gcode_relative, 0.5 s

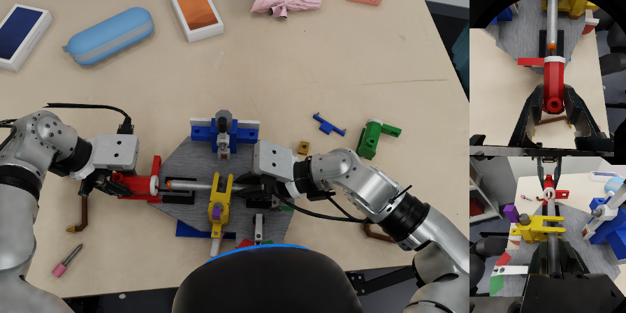R 287 -15 104, 16 85 -50, 98 -18 1, 16. L 315 165 102, -10 -50 -86, -99 17 1, 28. Camera 37 23 696, 46 -5 -89, -11 -99 0

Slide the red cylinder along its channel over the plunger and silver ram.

T1 G91 G1 X0.0 Y0.0 Z0.0 A0.0 B0.0 C0.0 S0.0
T2 G91 G1 X-0.5 Y-1.4 Z-3.3 A0.2 B0.0 C0.0 S0.3
